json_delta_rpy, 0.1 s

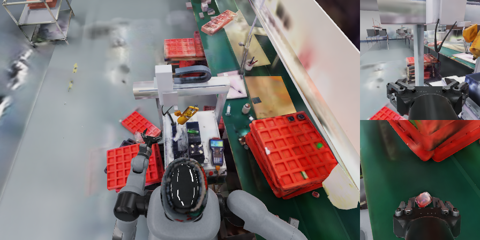R 40 -565 19, 48 -12 -87, -24 -97 0, 45. L 541 215 180, 95 -16 -26, -16 -99 0, 102. Camera -153 1 1407, 53 3 -85, 4 -100 -1

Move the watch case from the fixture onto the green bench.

{"right": {"position": {"x": -0.1, "y": 0.1, "z": -1.2}, "grip": 0.27}}
